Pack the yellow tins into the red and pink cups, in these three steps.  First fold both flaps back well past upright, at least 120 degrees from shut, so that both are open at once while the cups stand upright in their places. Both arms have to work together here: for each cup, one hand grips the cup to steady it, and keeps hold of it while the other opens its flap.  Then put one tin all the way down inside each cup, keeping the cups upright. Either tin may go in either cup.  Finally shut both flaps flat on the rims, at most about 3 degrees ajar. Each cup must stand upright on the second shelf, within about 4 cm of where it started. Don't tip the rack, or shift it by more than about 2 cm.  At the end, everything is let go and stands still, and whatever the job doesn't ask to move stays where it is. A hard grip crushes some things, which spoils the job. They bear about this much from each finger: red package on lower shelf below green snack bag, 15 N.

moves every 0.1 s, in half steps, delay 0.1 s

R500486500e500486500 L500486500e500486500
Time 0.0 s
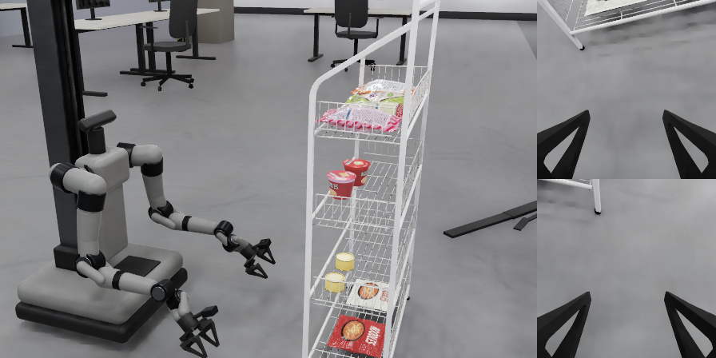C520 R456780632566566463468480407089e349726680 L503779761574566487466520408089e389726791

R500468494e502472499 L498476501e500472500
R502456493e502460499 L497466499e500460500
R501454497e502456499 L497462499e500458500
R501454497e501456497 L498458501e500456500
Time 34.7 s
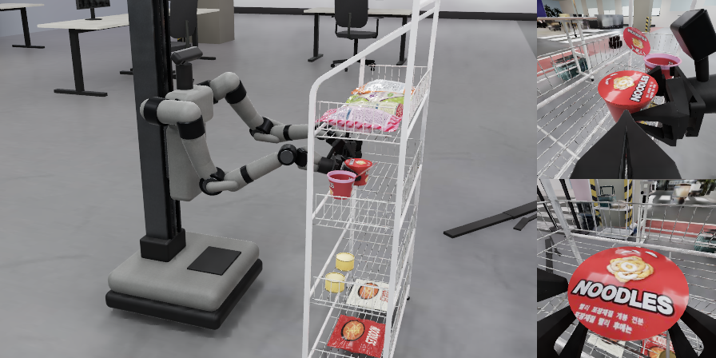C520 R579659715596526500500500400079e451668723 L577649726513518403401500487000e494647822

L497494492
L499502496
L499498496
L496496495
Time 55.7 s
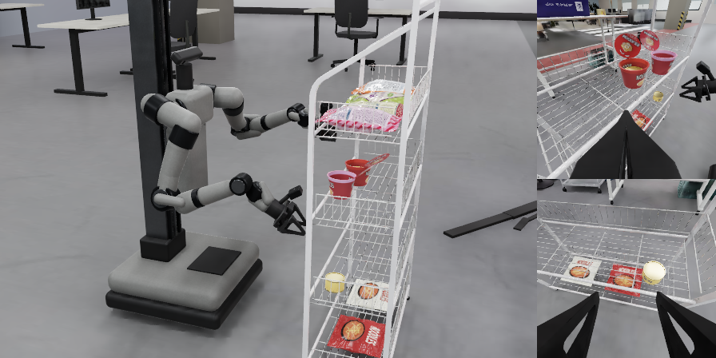C520 R529699667579559486481502402069e416675702 L563642761539522411408500460000e470652848

R507588423500524513500
R541582435500518511500
R574548463499510504500
R588520484498504501500
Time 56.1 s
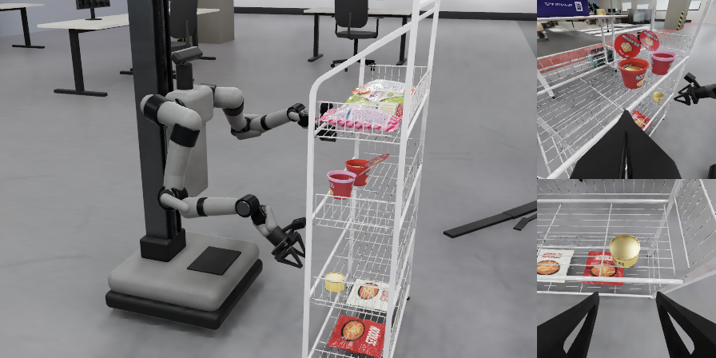C520 R535716656572566477470500405069e424674702 L563642761539522410408500460000e470652848

R575506495
R553504494500500500500
R527500493
R509498497
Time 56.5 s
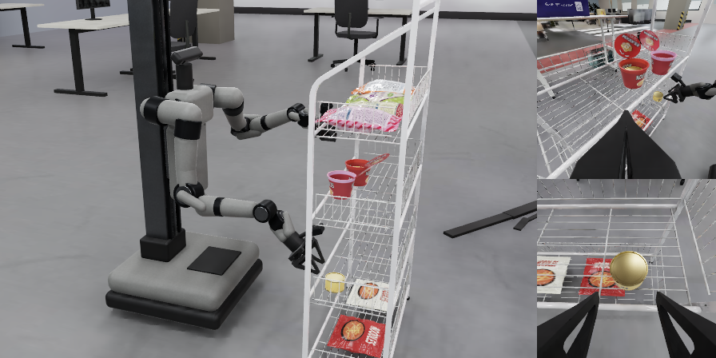C520 R544718656571566478470500405069e434671701 L563642761539522410408500460000e470652848

R503494497
R503496497
R503496497
R503496497
hold
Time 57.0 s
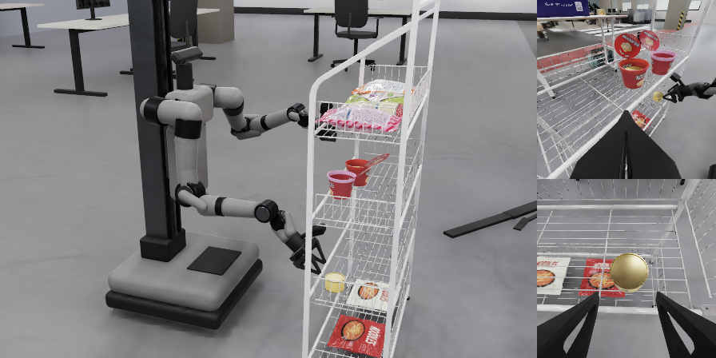C520 R544717655572566478470500405069e435671700 L563642761539522410408500460000e470652848

hold
hold
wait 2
R513504495500502500513
R526512491500502500513
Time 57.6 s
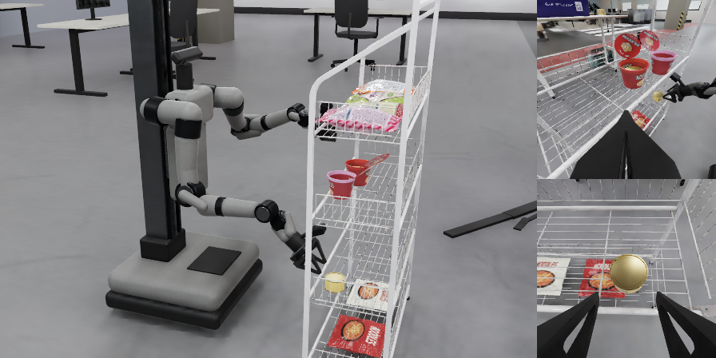C520 R546719655572566477470500405076e438669700 L563642761539522410408500460000e470652848

R538516487500500500508
R545516484
R542516487
R538516493
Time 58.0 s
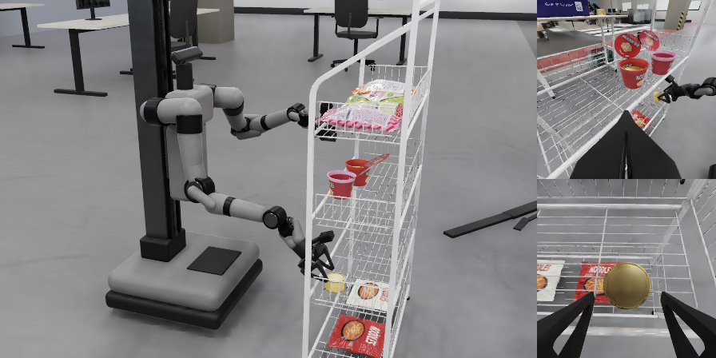C520 R553724653571566477470499405080e445665699 L563642761539522410408500460000e470652848

R527510493
R520508491
R513500493
R506496498
